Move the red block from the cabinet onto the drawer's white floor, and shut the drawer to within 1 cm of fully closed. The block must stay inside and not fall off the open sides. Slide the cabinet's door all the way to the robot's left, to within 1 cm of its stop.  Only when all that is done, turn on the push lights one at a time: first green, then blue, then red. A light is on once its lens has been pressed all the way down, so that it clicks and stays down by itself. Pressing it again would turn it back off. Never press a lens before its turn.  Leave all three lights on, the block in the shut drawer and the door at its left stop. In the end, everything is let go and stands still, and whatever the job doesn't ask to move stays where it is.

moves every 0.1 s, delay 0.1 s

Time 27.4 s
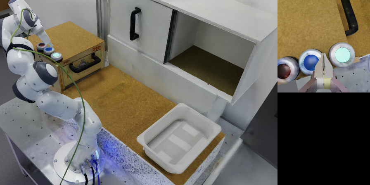C541 R373722610536590524555500416000e394691482

R488515510
R496516501
R498512500
R500507499
R501506500
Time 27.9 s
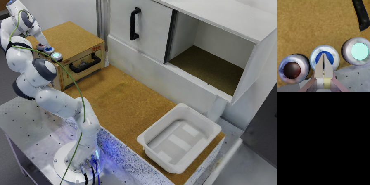C541 R371728611536590524555500416000e392692487

R501506500
R501509500
R501510500
R501511500
R501509499
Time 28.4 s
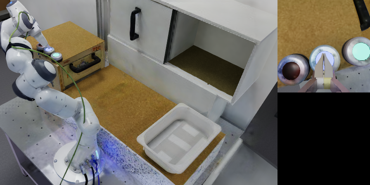C541 R371729611536590524555501416000e392692486

R501509499
R501509499
R501509499
R501509499
R501509499
R501509499
R501509499
R501504499
R501499499
R499486501
R497473503
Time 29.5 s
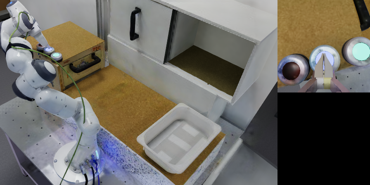C541 R371726612536590524554501416000e391692490

R485475512
R476487519
R470500526
R469502527
R478507517
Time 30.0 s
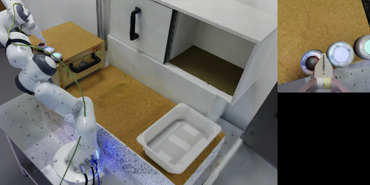C541 R360723621536590524555500416000e389695500

R487514508
R496515500
R498511499
R501507499
R501505500
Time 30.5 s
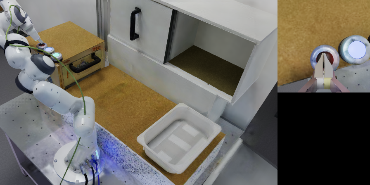C541 R357728623536590523554500416000e385698505

R500507499
R500509499
R500511499
R500511499
R500510499
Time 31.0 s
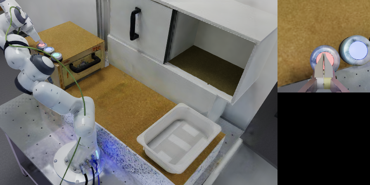C541 R357729623536590524555501416000e385698504

R500510499
R500505499
R500500498
R500488497
R500476496
R500474497
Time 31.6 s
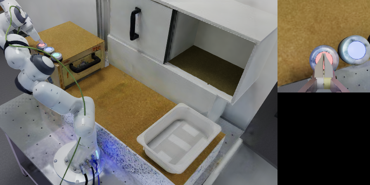C541 R356725623536590524554500416000e386698505

R501482497
R500494499
R499498500
hold
hold
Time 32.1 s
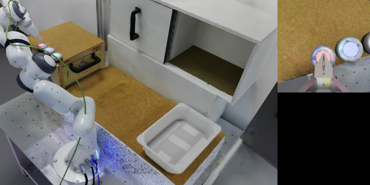C541 R357721622536590523554500416000e387698507

hold
hold
hold
hold
hold
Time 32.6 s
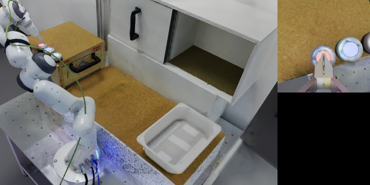C541 R357721622536590523554500416000e387697506

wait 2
R502497495499500500540
R503495491499500500540
R505488480500500501540
R507483472500500501540
R509483470500500500535
R508487476500500500519
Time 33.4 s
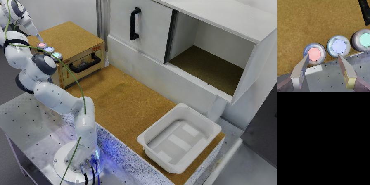C541 R360713611535591523555500416076e389694500

R506494487500500500505
R504497491
R503498497
R502501498
R501502500
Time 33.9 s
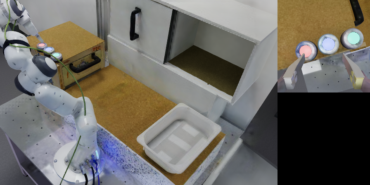C541 R361712608535591523554500416078e390693495

hold
hold
hold
hold
hold
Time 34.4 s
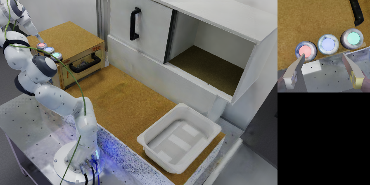C541 R361712608535591523555500416078e391692495

hold
hold
hold
hold
hold
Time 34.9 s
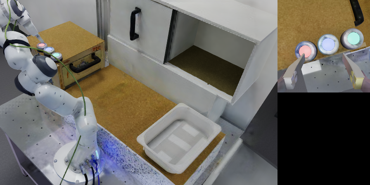C541 R361712608535591523555500416078e391692495

hold
hold
hold
hold
hold
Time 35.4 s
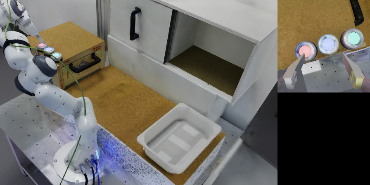C541 R361712608535591523555500416078e391692495

hold
hold
